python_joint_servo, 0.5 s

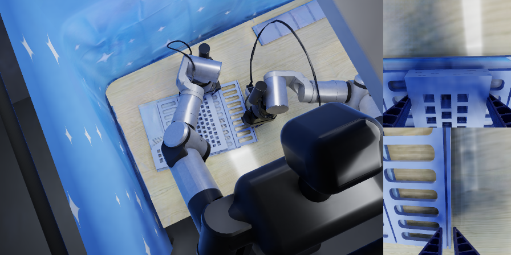R joints -39 -36 53 -108 -53 88 -17, 237 -75 36, -7 15 -99, -14 -98 -13, 15. L joints -67 13 -50 -43 54 80 59, 427 60 26, -1 -1 -100, -14 -99 1, 86. Camera 97 248 1373, 17 -8 -98, -42 -91 0
right.servo_j([-0.686, -0.625, 0.928, -1.881, -0.931, 1.533, -0.293])
right.gripper.move(0.015)
left.servo_j([-1.168, 0.232, -0.867, -0.745, 0.939, 1.396, 1.037])
left.gripper.move(0.086)

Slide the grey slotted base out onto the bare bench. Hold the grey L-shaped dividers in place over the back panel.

right.servo_j([-0.659, -0.630, 0.937, -1.865, -0.910, 1.493, -0.307])
right.gripper.move(0.016)
left.gripper.move(0.045)
